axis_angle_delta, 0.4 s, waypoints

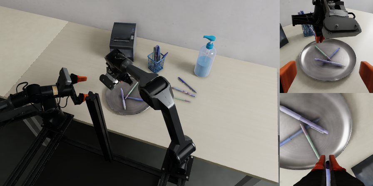R 270 79 130, 28 8 -96, 37 91 18, 8. L 127 177 190, 68 -66 -32, -70 -71 -3, 98. Camera -398 -278 1019, 56 21 -80, 36 -93 0

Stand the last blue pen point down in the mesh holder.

right position: 8.4 1.6 7.2; rotation: 0.59 -0.03 -0.80 39.2; gripper: 0.0
left position: 0.0 0.0 0.0; gripper: 10.0
